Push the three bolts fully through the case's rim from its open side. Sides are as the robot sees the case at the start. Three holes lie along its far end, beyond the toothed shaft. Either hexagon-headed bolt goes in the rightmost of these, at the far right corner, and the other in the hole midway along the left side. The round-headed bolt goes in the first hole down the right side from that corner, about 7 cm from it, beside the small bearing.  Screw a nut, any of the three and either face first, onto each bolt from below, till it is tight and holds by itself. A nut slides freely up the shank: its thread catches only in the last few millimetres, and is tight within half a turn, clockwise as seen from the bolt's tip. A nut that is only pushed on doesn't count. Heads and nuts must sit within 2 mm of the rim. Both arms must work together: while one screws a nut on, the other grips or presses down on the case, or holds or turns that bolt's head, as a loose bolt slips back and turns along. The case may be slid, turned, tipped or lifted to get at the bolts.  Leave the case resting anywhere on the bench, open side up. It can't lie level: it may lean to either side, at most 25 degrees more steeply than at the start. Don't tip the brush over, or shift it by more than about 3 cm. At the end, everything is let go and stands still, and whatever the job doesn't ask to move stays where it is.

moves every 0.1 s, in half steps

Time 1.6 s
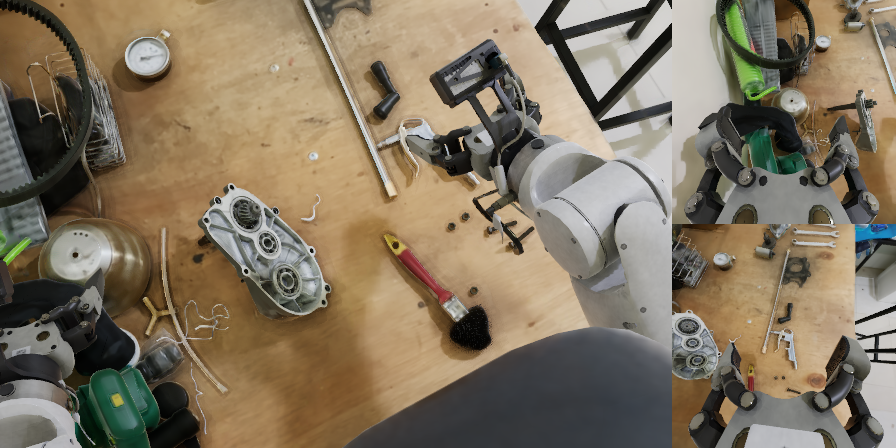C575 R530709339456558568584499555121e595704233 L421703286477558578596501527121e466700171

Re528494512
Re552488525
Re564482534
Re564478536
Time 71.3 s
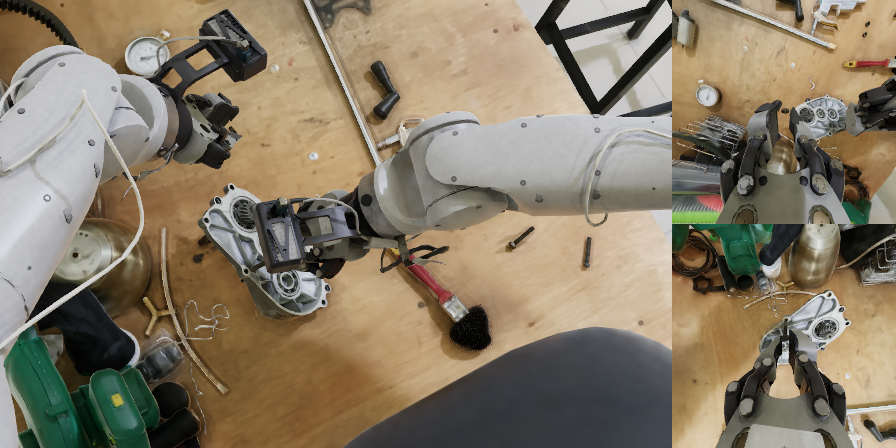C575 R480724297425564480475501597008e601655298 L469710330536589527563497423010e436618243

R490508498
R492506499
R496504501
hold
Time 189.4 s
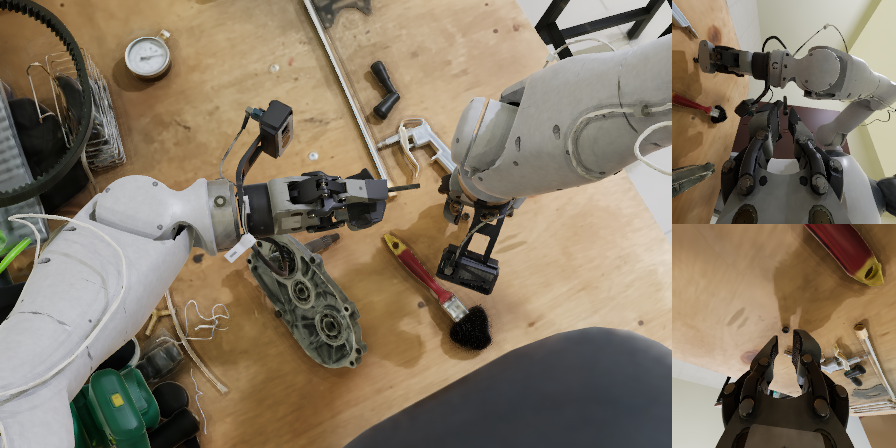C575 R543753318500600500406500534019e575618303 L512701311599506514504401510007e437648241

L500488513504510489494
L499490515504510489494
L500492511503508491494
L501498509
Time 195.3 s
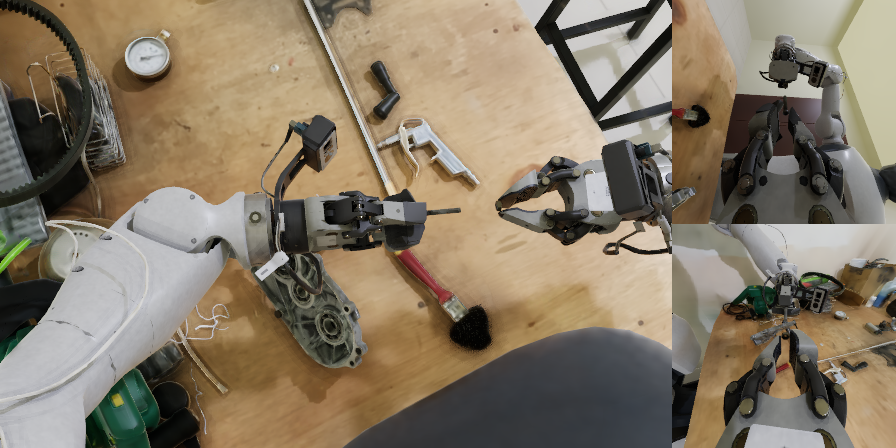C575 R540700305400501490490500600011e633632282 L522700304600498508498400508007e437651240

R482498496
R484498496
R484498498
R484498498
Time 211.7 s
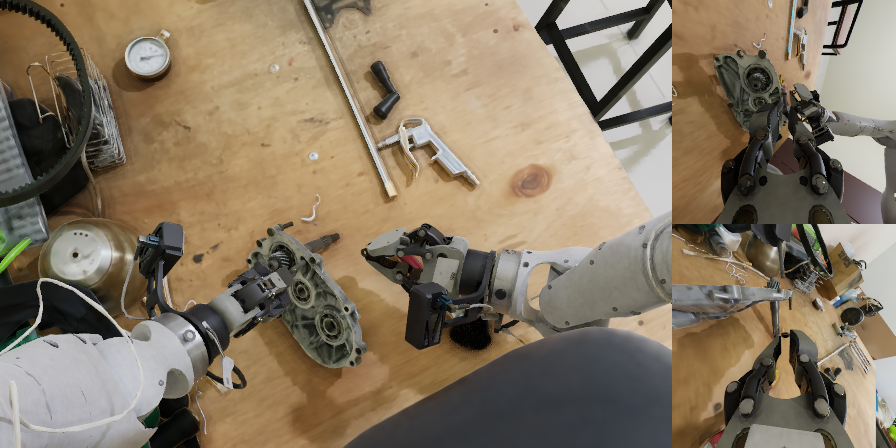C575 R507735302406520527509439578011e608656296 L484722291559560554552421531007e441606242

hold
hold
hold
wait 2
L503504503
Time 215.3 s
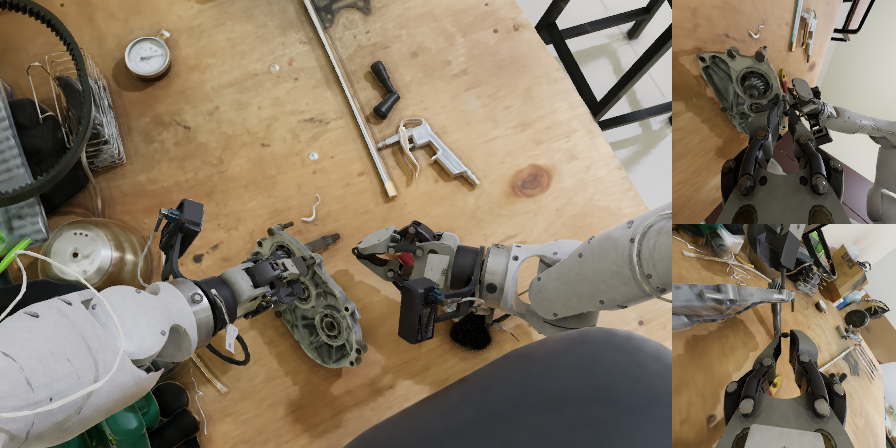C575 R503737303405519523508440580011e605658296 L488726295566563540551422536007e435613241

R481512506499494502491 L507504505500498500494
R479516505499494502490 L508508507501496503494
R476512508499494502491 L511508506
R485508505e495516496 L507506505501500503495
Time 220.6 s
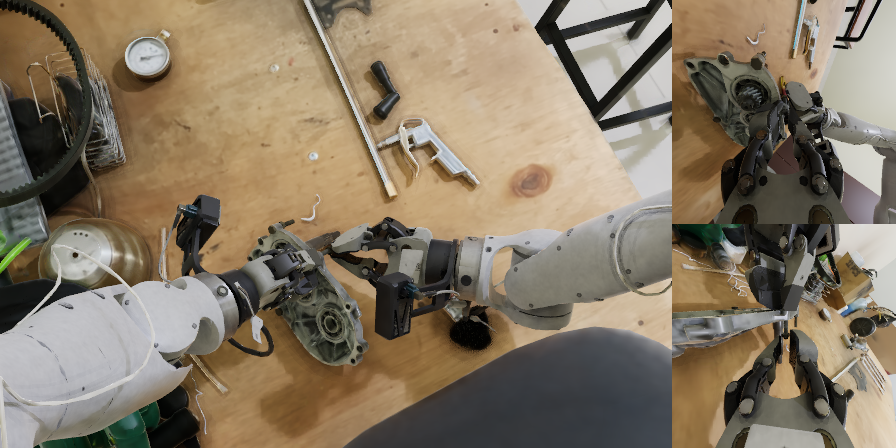C575 R495736303403518518504442581011e603660296 L492730298562565544552424538007e438616243

R486484491
R491490495
R494494494
R494494494
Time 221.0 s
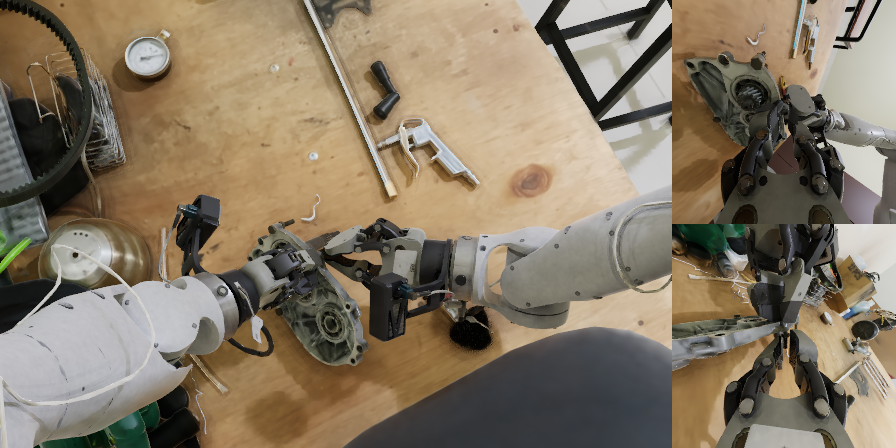C575 R494734301403519516503443582011e603658297 L492730298562565544552424538007e438616244

R495496496
hold
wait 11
L501504498519520513494
L501502498535538526494
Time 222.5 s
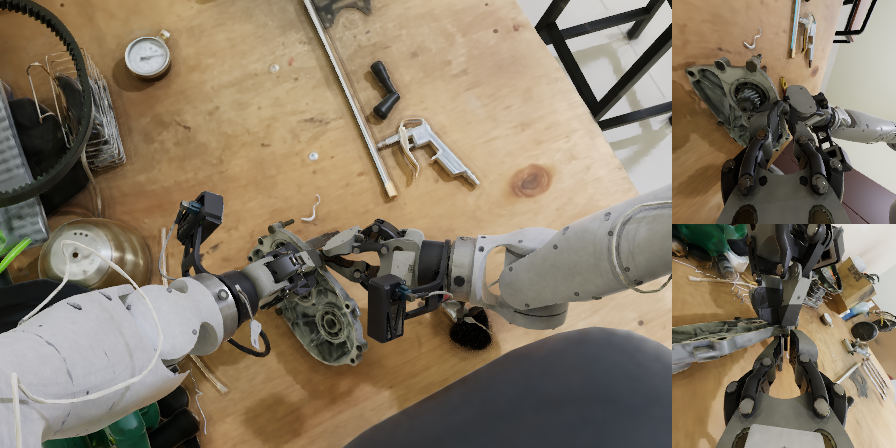C575 R493733301403519516503442582010e602658297 L492730298563564544560424525007e441615245

L501504498540546531494
L501504498541546534494
L503502499542546532494
L503502497540546531494
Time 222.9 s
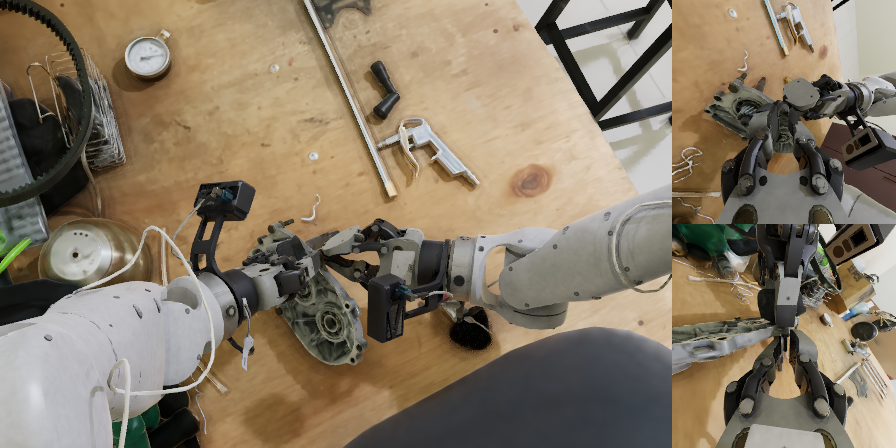C575 R493733301403519516503442581010e602658297 L492730298562565544577440480007e451613248

L501502496540546531495e521496506
L503502497540546531495e510498502
L503502497540544530495
L503500497540546530495
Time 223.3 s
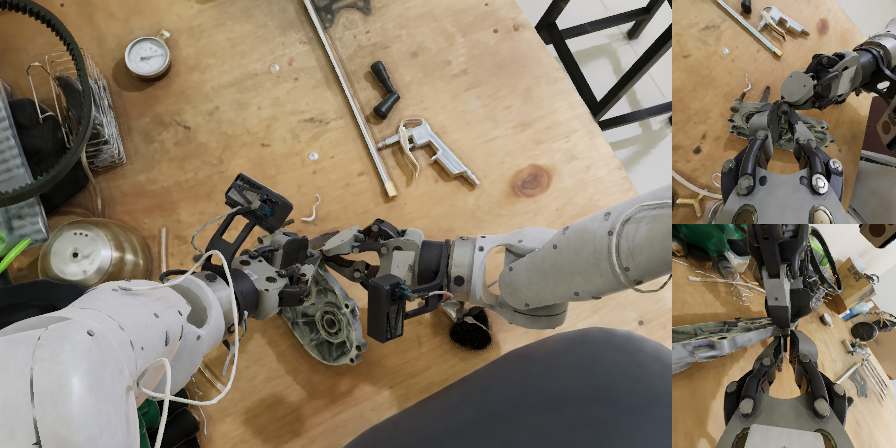C575 R493733301403519516503442581010e602658297 L492730298561566544575470440007e455613249

L503500497523528519495
L503502497504508506494e490498498
L503500497e482500496
L503500497
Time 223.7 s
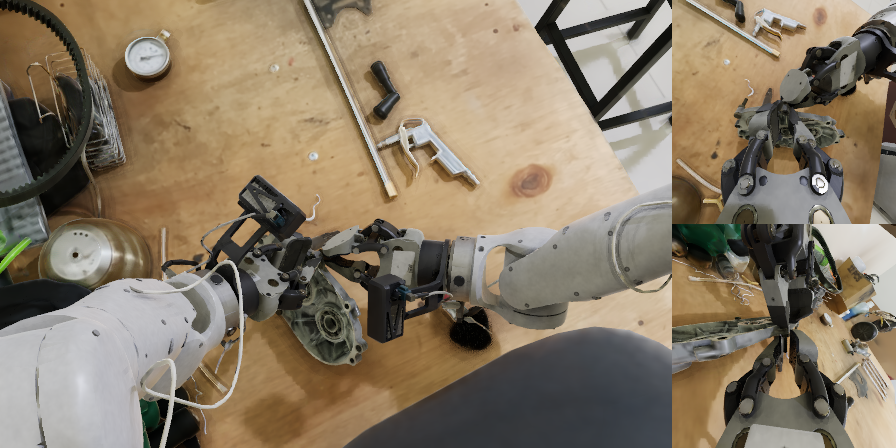C575 R493733301403519516503442581010e603658297 L492730298561567543571478433007e456612249

L503500497
L503500497
L503500497
L503500497
L503500497
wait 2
R500500500490490492491 L503500499512514509495
R501500498479480486491 L503500499524526517495
R502498501478476484491 L503500499527530518495e496500499
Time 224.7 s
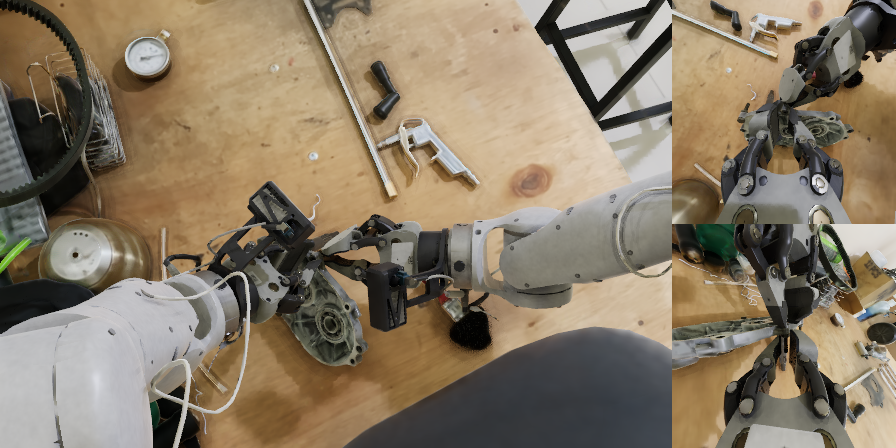C575 R493733300404526505491451587010e603654298 L492730298561567543563492423006e457612250

R501498503480476484491 L503500499527530518495e486500497
R501498504480476484491 L504500501525528518495
R499500504480476484491 L502502501527528520495
R498500506483476483491 L501502503515516512495e490500498
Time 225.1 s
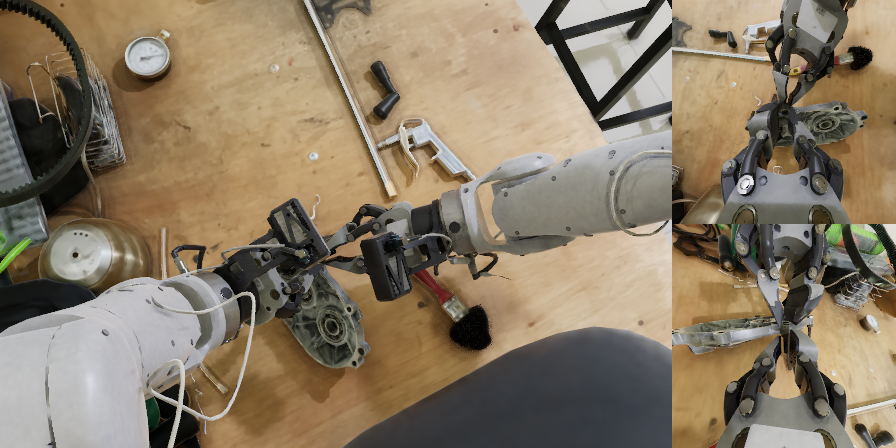C575 R494734299408536482470469590010e601649300 L492730297561567542549510413006e457612249

R500500500500500500491 L500500500500500500495
R500500500500500500491 L500500500500500500495
R504500495493494495491 L503500499504506501495
hold
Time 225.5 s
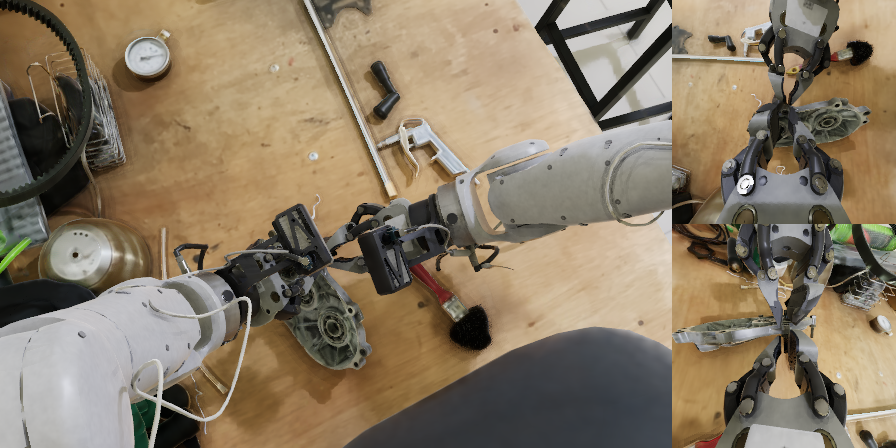C575 R494734299410537478467472590010e599648301 L493730296561567542547512412006e455612249

hold
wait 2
R497500501493492495491
R499500502484484490491
R499500502481480487491
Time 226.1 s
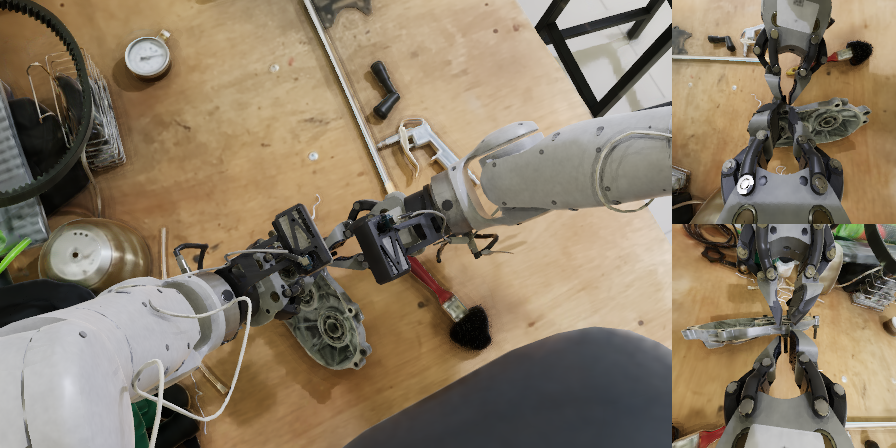C575 R494734298414539468459481589010e596647302 L493730296561567542547512412006e455612249

R497500501481478487491
R497500503483478488491
R497500503483480488491
R497502503482480485491
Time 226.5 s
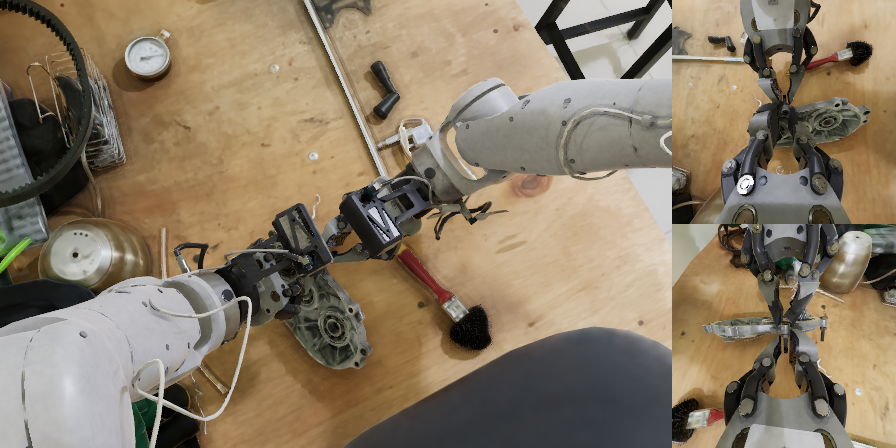C575 R494733298424542450444498583010e587647303 L493730297561567542547512412006e455612249

R497502501481478487491
R496502501483478488491
R495502502483480488491
R495502502490490492491
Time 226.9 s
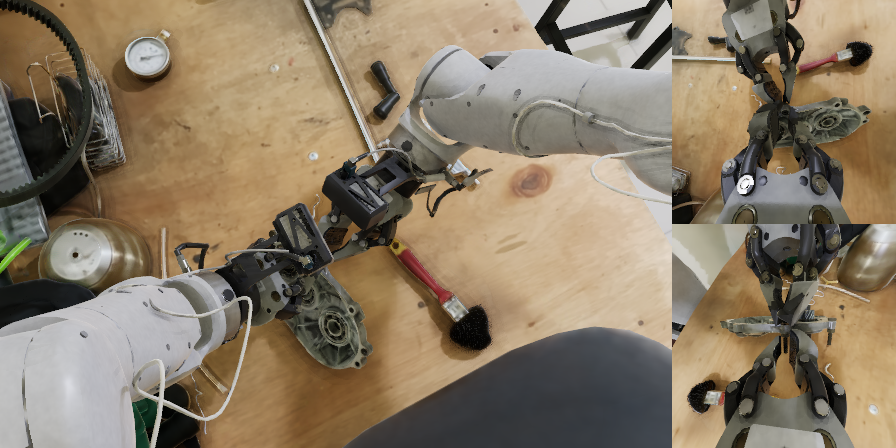C575 R495733298437541434433514573011e575651303 L493730297561567542547512412006e455612249

R495502502
hold
hold
R498500499499500502514 L501500498502500501514
R498500499500500500506 L501500498502500501511
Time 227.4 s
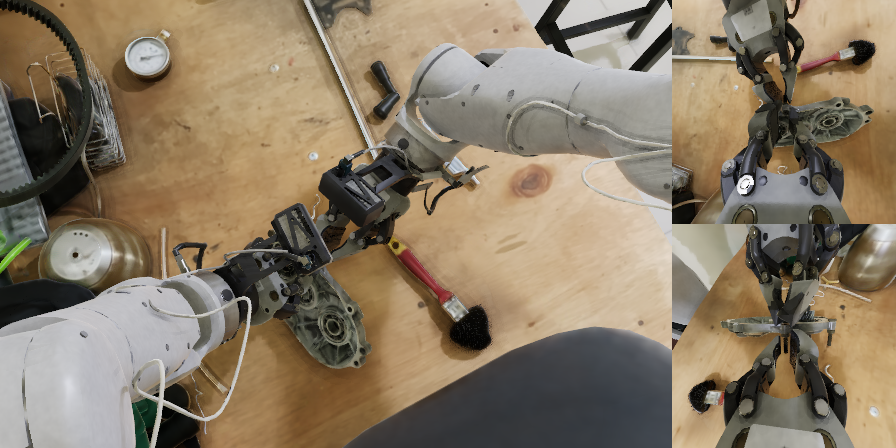C575 R494734298437541434433515572015e574651302 L492730297561567543547513413012e455612249

L501500498500500500508
L502502494
L501502496
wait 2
R517490519 L485482488
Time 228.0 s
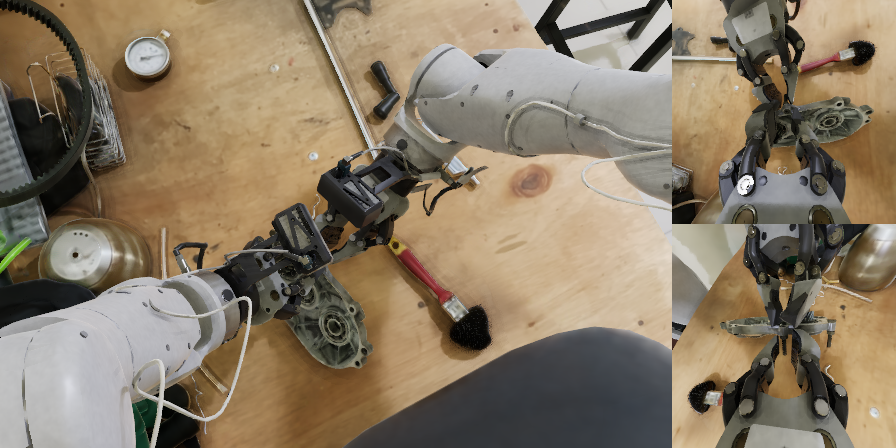C575 R494733298438540433432515572016e574651303 L493729296561567542546512412016e454611248

R534480536 L470464478
R547468547 L460442492
R552456544 L467432503e479440471
R560440541e530440511 L472424511e482438468
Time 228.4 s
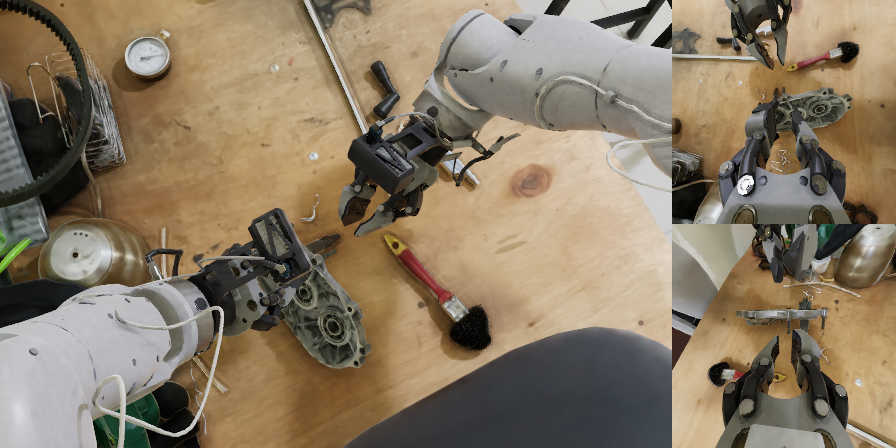C575 R504725306437540433432515572016e579646304 L487719293561568541546511412016e452602245

R567430539e535428510 L477420515
R542456524 L486450514
R516486510 L492480510
L496494505
